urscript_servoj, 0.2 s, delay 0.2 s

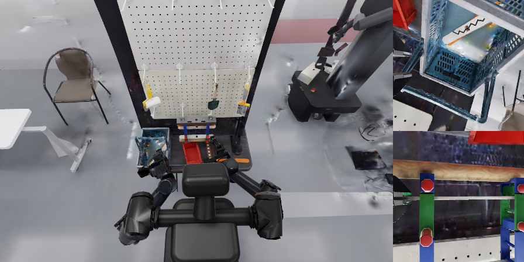R joints -26 -22 57 -67 49 16 -24, 593 -84 166, 93 36 0, 0 0 100, 4. L joints 5 24 -31 -131 96 -64 57, 435 241 262, 79 15 -59, 49 41 77, 21. Camera -156 18 1342, 57 1 -82, 0 -100 -1
servoj([-0.4475, -0.3836, 0.9914, -1.1777, 0.8475, 0.2768, -0.4259]) # right
rq_move(245) # right
servoj([0.0844, 0.4196, -0.5489, -2.2948, 1.6763, -1.1133, 0.9916]) # left
rq_move(204) # left

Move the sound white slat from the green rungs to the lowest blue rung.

rq_move(255) # right
servoj([0.1019, 0.4312, -0.5569, -2.3141, 1.6887, -1.0962, 0.9594]) # left
rq_move(203) # left
